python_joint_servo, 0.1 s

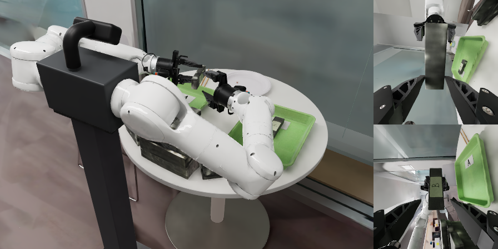R joints -70 -32 57 -96 147 46 2, 460 -92 265, 37 93 -5, -7 -2 -100, 65. L joints 14 -53 15 -69 20 -40 32, 533 -29 257, 23 -97 0, -7 -1 -100, 41. Camera -537 -608 922, 69 41 -60, 50 -86 -1
right.servo_j([-1.217, -0.551, 0.988, -1.679, 2.567, 0.799, 0.041])
right.gripper.move(0.065)
left.servo_j([0.251, -0.919, 0.265, -1.204, 0.352, -0.698, 0.553])
left.gripper.move(0.041)

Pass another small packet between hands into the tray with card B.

right.servo_j([-1.166, -0.626, 0.953, -1.665, 2.561, 0.764, -0.011])
left.gripper.move(0.026)
